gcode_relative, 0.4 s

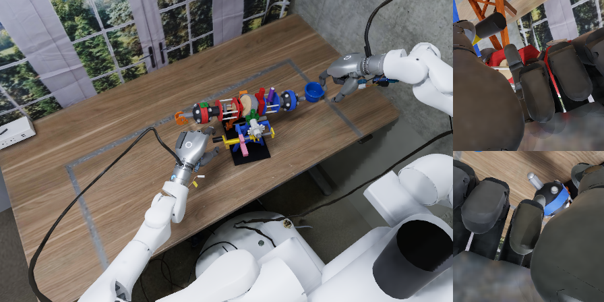R 370 -347 285, 0 0 -100, -98 19 0, 36, tips -61 -130 237, -58 -177 237, -24 -130 145, -1 -129 144, 15 -131 138. L 481 17 167, 29 -59 -75, 81 -27 52, 37, tips -57 146 222, -58 192 222, -26 152 124, -7 162 127, 13 158 114. Camera -15 290 1093, 42 -27 -87, -54 -84 0

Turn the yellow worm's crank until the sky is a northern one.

T1 G91 G1 X0.0 Y0.0 Z0.0 A0.0 B0.0 C0.0 S39.3
T2 G91 G1 X4.8 Y-7.3 Z-6.7 A-0.5 B0.4 C0.0 S39.5
